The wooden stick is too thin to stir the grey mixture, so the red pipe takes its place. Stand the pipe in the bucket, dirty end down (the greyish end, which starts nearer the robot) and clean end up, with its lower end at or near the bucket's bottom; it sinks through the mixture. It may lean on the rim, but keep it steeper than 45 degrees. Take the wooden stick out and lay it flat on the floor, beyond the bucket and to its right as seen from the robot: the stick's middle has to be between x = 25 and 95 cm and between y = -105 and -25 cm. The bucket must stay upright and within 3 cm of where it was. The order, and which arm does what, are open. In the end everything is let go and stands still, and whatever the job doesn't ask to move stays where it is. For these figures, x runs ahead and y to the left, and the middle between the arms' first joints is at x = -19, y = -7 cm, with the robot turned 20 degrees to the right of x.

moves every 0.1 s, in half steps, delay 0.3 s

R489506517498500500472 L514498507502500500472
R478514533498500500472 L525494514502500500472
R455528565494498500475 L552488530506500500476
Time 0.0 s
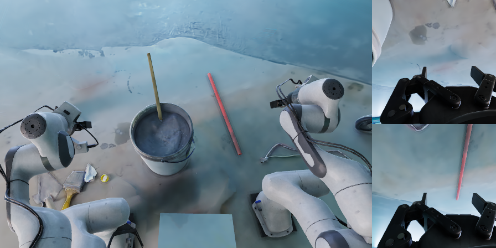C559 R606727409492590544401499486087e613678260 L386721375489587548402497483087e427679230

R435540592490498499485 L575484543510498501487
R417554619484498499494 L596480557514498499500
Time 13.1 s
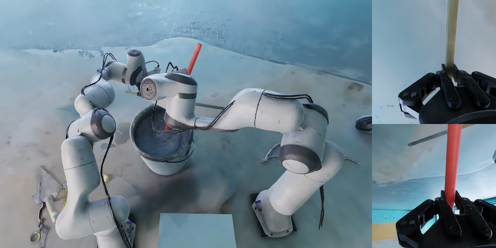C559 R499713428535564569413494549021e584656332 L437808478500600498483498401016e407710367

R497536490504504494490 L511530515504492498490
R498526494502504494490 L511522515506492498490
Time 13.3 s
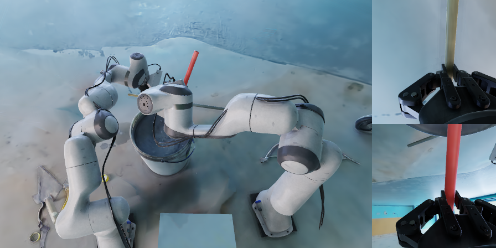C559 R497719426536561571413495549021e582656333 L438813478501600497485498401016e408713368

R500514496502504496490 L509514515506494500490
R500506498 L509508513506494500490
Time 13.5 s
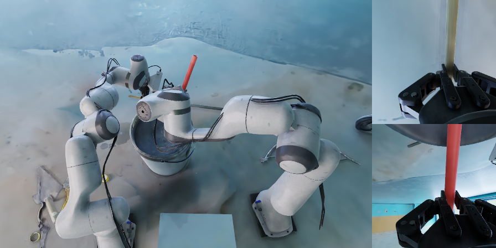C559 R497723425537559572413495549021e581657333 L439815478501600497486497401016e408715369

L509504513506494500490
L509504513506494500490
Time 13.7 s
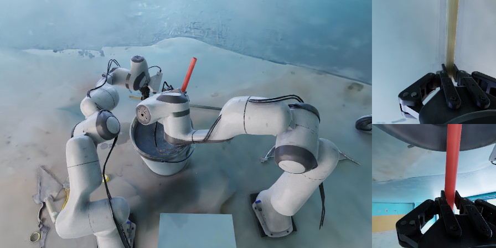C559 R497724425537559572413494549021e581657333 L439816478502600497486497401016e408716369

L507504513506494500490
L507504513506494500490
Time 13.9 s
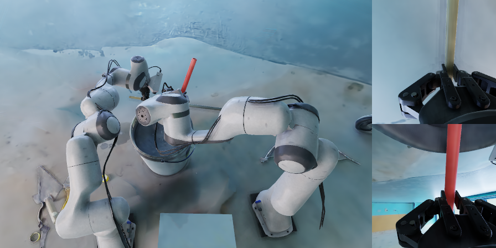C559 R497724425537558572413494549021e580657333 L439816478502600497486497401016e408716369

L505504508504496500490
L504504504
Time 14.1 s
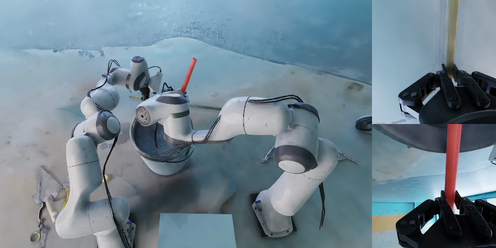C559 R497724424537558572413494549021e580657333 L439816479502600498486498401016e408716369

R498500504 L500504502
R496498506 L498502502
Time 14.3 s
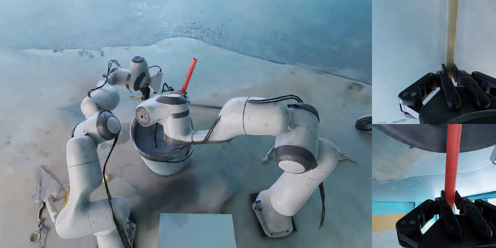C559 R497724424538558572413495550021e580657333 L440817480502600499488499401016e409716369

R496498504
R498498504
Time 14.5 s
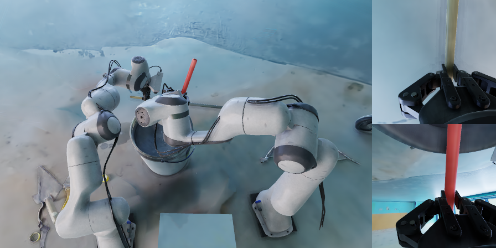C559 R497725424539558572414496550021e580657334 L440817480502600499488500401016e409716369

hold
hold
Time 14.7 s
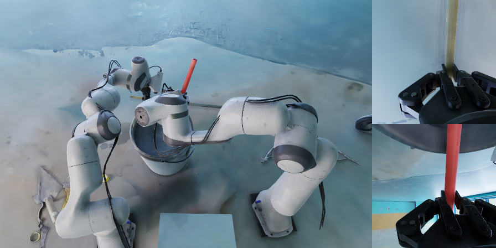C559 R497724424539558572414495550021e580658334 L440817480502600500489500401016e409716369

hold
hold
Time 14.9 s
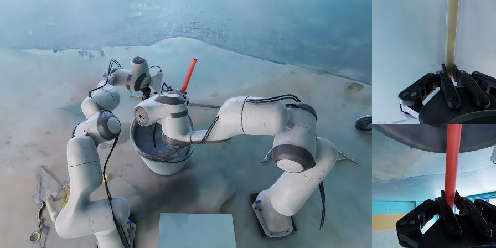C559 R497724425539558572414495551021e579658334 L440817480502600500488500401016e409716369

hold
R500500498498498498539 L500498500500500500540
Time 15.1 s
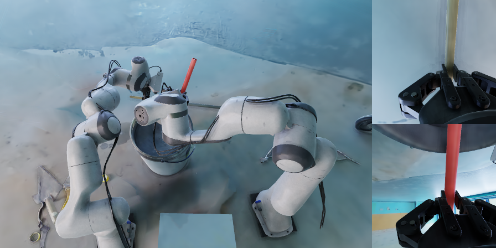C559 R497724425539558572414495551021e579658334 L440817480501600500488500401016e409716369

R500500498498498498539 L500498500500500500540
R500498498498498498538 L502496500500500500540
R500498496498500498530 L502496498500500500533
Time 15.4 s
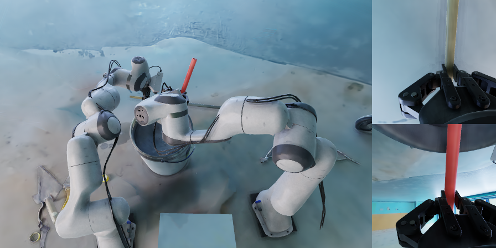C559 R497724425539558572414495551026e579658334 L440817480501600500488500401021e409716369

R493488483500500498521 L502478498500500500523
R486478471500500500512 L502460498500500500514
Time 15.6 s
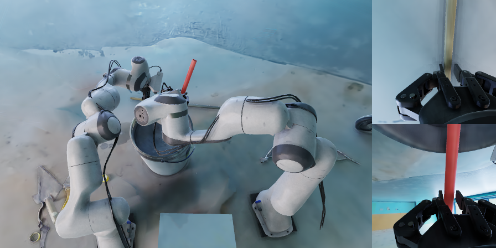C559 R497724425539558572414495550039e579658334 L439817480501600500488500401036e409716369

R472460446 L500424496
R461444427 L499394492
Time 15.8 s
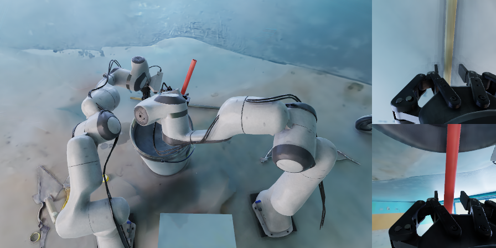C559 R496723424539558572414496551058e579658334 L440816481502600500488501401057e409716369

R459442421 L497384486
R459450423 L495388480494500502500
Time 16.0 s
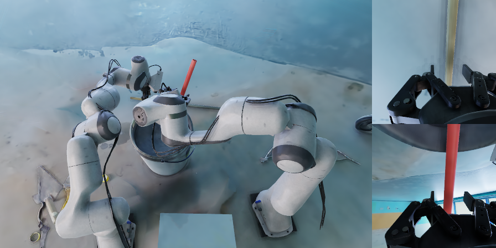C559 R495721422539557572414495550060e579658333 L440814482502600502488502401059e409715369

R474472448494500500500 L498424476492500499500
R486494471492502499500 L500460474492500499500
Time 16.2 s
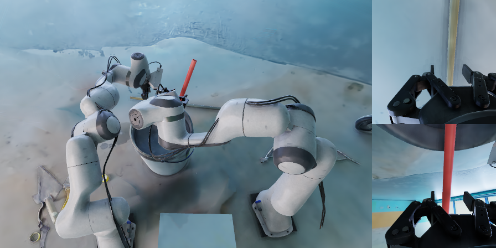C559 R492716416539556573414495550060e578658332 L440806483501600503488503401059e409712368

R493508487492502499500 L502486474492500497500
R496516494492502499500 L502498474490500497500
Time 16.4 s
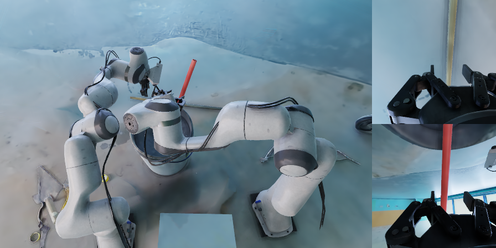C559 R490711411538555574413494549060e578658331 L439798483500600503488503401059e409709367

R497516492492502501500 L502500474490500497500
R499512492492502501500 L504500476492500495500
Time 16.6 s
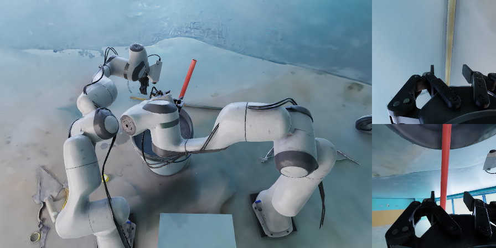C559 R489711411539555574413495549060e578658331 L439796483500600503488503401059e409708367

R499508492494502502500 L503498482494500496500
R498502496 L501496486
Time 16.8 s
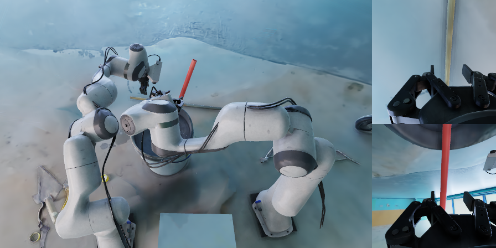C559 R489712411539556573413495549060e577658331 L439797482500600502489502401059e409708367

R498502496 L499494490
L498494494
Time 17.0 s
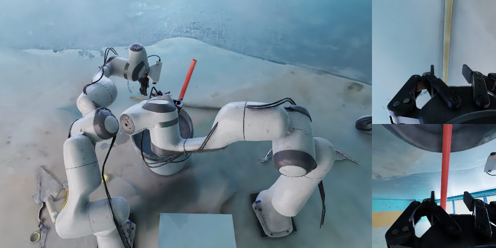C559 R489712410539557572414496550060e577658331 L440797481501600501489501401059e409708367

L498494496
L498496498
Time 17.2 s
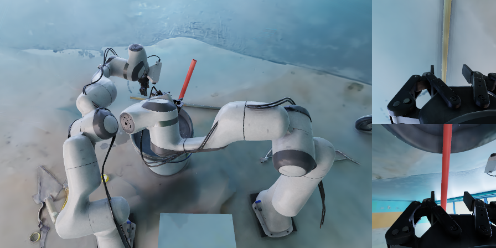C559 R489712410539558572414496550060e577658331 L440797481502600500490500401059e408707367

hold
hold
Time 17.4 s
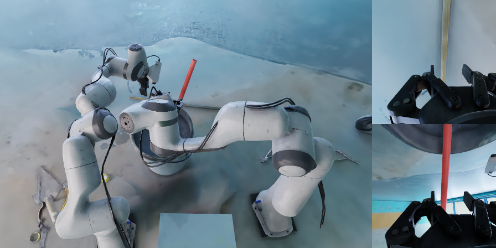C559 R489713410539558571414496550060e577658331 L440797480502600499490500401059e408707366

hold
hold
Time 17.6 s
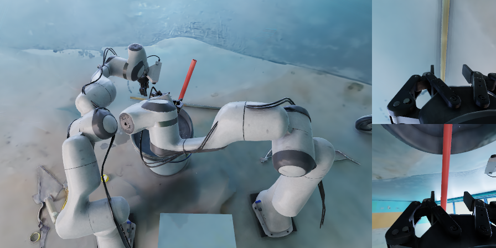C559 R489713410539558571414496550060e577658331 L440796480502600499489500401059e408707366

hold
hold
